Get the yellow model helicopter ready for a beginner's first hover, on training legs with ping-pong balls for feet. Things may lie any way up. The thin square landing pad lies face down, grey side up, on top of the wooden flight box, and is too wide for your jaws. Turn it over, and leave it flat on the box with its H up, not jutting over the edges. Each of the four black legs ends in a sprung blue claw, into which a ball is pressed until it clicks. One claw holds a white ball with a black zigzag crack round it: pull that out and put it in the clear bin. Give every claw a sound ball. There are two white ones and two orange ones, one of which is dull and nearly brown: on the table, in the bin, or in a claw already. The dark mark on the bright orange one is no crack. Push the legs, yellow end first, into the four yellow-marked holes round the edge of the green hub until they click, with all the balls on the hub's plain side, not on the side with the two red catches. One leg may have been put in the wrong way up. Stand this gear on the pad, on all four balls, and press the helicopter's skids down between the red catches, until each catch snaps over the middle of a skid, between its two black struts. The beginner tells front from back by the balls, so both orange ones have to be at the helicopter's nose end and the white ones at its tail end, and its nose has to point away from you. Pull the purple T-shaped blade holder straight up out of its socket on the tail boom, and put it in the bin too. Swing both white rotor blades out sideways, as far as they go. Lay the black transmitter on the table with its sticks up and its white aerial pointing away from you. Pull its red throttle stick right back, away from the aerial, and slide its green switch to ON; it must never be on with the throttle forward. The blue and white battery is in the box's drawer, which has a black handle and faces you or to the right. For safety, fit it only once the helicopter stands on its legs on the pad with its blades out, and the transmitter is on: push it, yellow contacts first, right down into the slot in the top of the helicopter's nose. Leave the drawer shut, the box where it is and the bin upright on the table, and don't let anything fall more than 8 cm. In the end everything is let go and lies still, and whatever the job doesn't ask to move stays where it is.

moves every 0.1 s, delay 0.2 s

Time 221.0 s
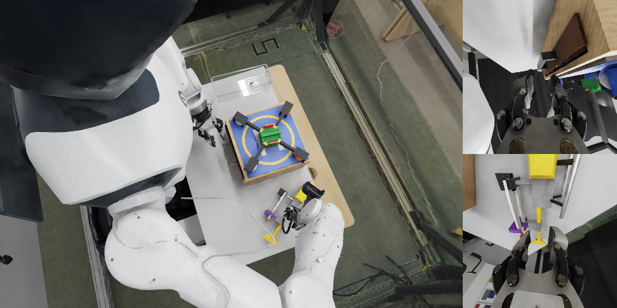C574 R556750259488599506581514443035e530630214 L491736328543574449587480545029e425652419

hold
L505507494
L508514489500498500500
L507512490
L505510492
L505510493
L505510493
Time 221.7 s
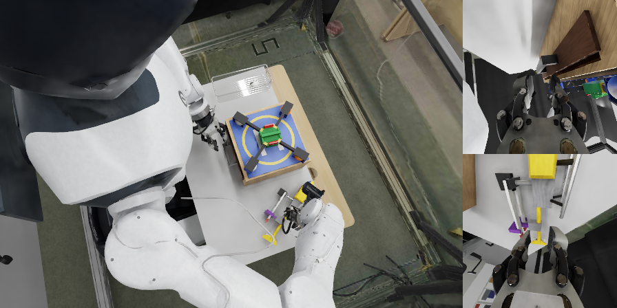C574 R556750259488599506581514443035e530630214 L494740324544574450586480547029e427656416

L502506497
L501505497
L502505496
L502506495
L502505496
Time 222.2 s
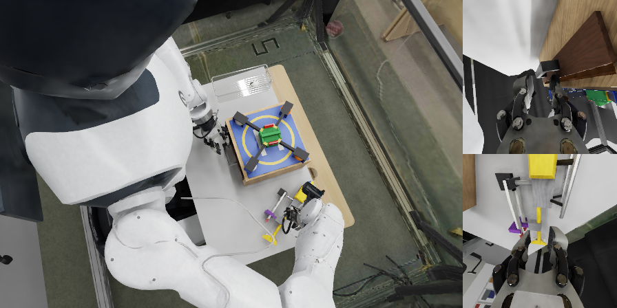C574 R556750259488599506581514443035e530630214 L496743322545574450586480547029e430659414

L502505496
L502505496
L501503497
hold
hold
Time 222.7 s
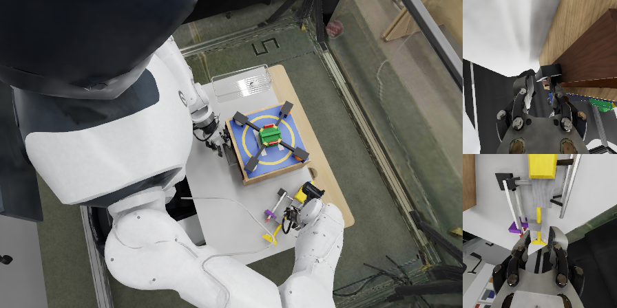C574 R556750259488599506581514443035e530630214 L497746321545574450586480547029e431661412

hold
L499500499500500500486
L499500499500500500486
L486500495499503503492
L473500491498505505500
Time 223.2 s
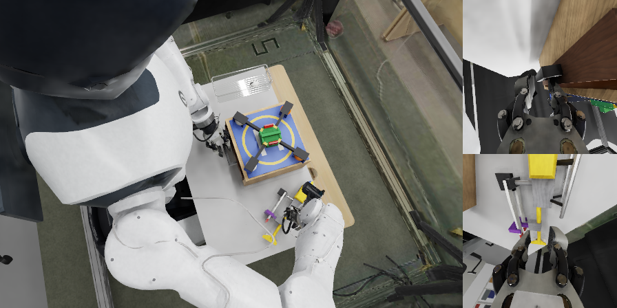C574 R556750259488599506581514443035e530630214 L497746321545574450586480546017e431661412

L466500489498505506500
L465501489498505507500
L467501490498504506500
L472500492499503504500
L477500493500502502500
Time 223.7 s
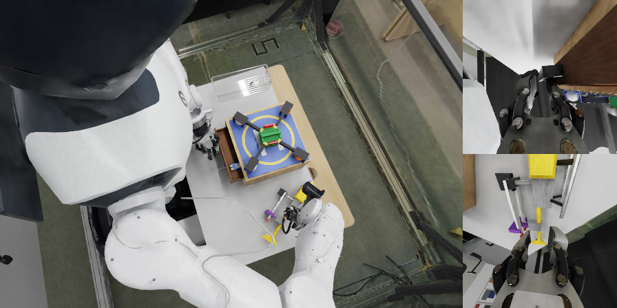C574 R556750259488599506581514443035e530630214 L483746316534576444591489540016e428660413

L487500496
L488500497
L489500497
L487500497
L489500498
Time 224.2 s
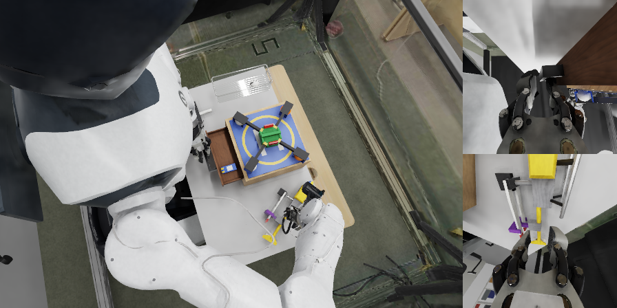C574 R556750259488599506581514443035e530630214 L476746313532576443592490538016e426660413

L490500498
L491501498500500501500
L491501498
L492500498e492501499
L494500499e493501499
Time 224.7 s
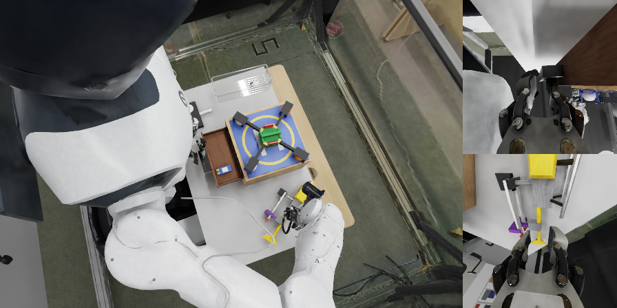C574 R556750259488599506581514443035e530630214 L472746312531576443592491538016e424660413

L496500500
L497499499
L498499499
L498499499
L498499499
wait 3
L500500499499501501508
L500500499499501501508
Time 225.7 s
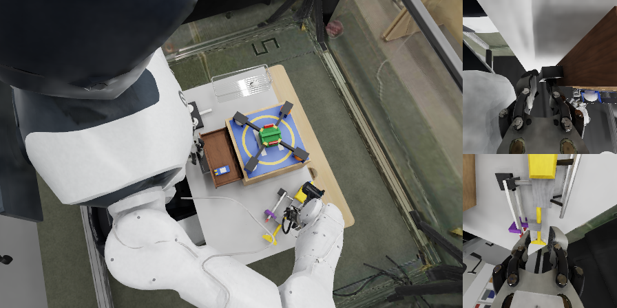C574 R556750259488599506581514443035e530630214 L470746312531576444592491538016e423660412

L502500501500500500505
L502500501
L502500501
hold
R499511502500501500500
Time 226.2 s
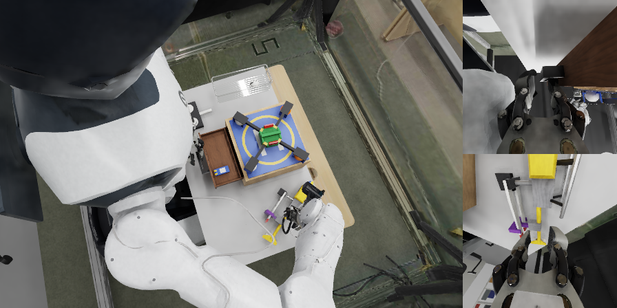C574 R556750259488599506581514443035e531631214 L470746311530576443592492538023e423660412

R498520503501501499500
R496516503
R497513502
R499513502
R497513502
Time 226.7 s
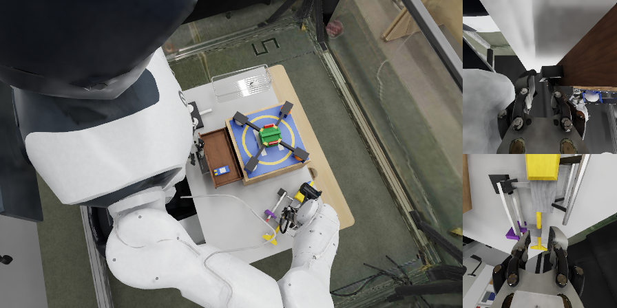C574 R555756259489599507581513442035e531634216 L470746311530576443592492537023e423660413

R498508502
R499506502
R500507502
R499508502
R498507503
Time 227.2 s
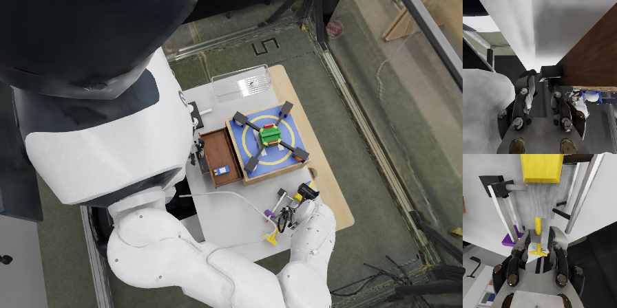C574 R555761259489599507581513442035e531637218 L470746311530576443592492537023e423660413

R498507503
R499506503
R499503502500500500465
R500501502500500500465
R500500502501500500479
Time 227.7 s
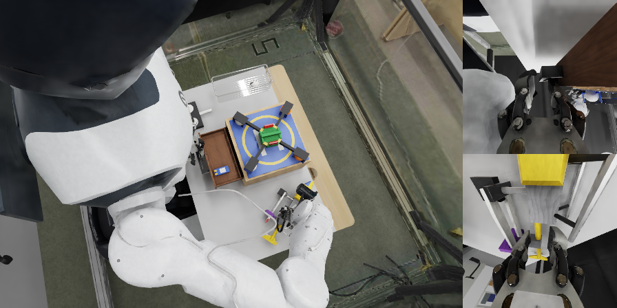C574 R554764260489599506581513442022e531638220 L470746312530576443592492537023e423660413

R500500502501500500489
R499500502500500500489
R499500502500500501489
R499500502
hold
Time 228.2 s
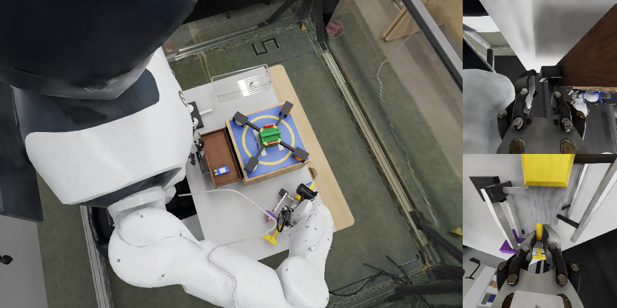C574 R554764260488599507581513442011e531639220 L470746312530576443592492537023e423660413

hold
hold
R500481500 L498485512499500503500
R500461500 L496470525498500506500
R500447504504505501490 L510460529495499502500
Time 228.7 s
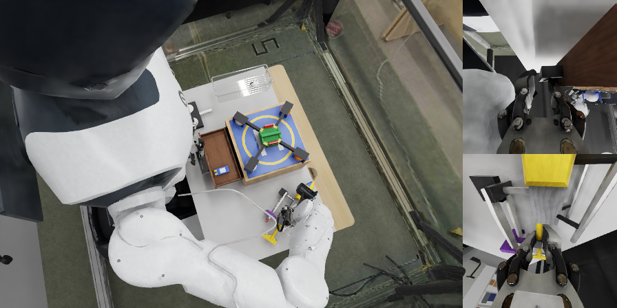C574 R553762260487599506581514443011e530636217 L469744313528577442593495537023e422657415

R495443508507509503490 L520457524492498499500
R488445516508511504490 L530456519489498495500
R484448524509512504490e482489469 L536456516487498492500
R479453531509511505490e484495476 L539456516487498492505
R477458535508511505490 L538456516488498492505
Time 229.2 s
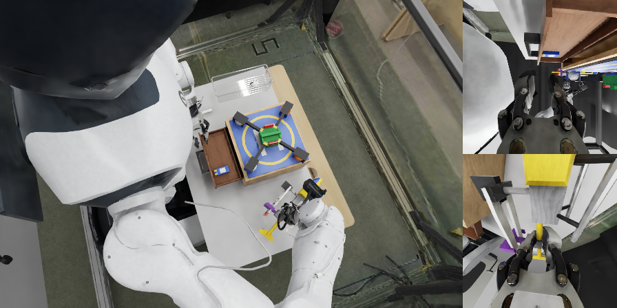C574 R548735266483597518570525433011e526626205 L479722323531565430592500540023e419643423

R475462539507509504490 L539457516488497492500
R475464541507508503490 L538458517488497492500
R479472537506506502490 L532465515490498493500
R483479531505504502490 L526472513492498495500
R484482529504504502490 L523474511492499495500
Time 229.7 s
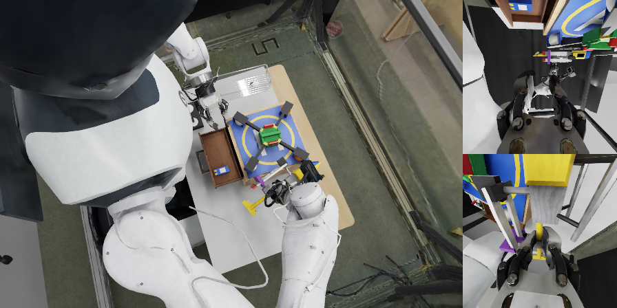C574 R536718285481592533554538425011e523624200 L498700330540542419590498544027e419635426

R488487519502502501490e501506502 L516482508495499496500
R488489520502502501490e502508504 L507494504
R486488526503504502490
R483486530504503503490
R488490521503502502490
